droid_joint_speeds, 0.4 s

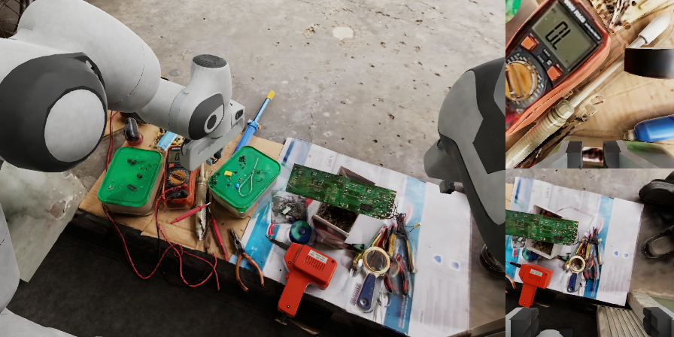R joints -10 -34 -15 -147 -8 112 27, 323 -399 370, -1 3 -100, -3 -100 -3, 78. L joints -11 27 -5 -122 2 140 -33, 517 80 85, -16 3 -99, 86 -49 -15, 15. Camera 6 -100 840, 54 8 -83, 15 -99 0

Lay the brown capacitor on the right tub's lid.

[0.00, 0.00, 0.00, 0.00, 0.00, 0.00, 0.00, 0.00, -0.15, -0.10, -0.05, -0.11, -0.11, 0.29, -0.32, 0.85]
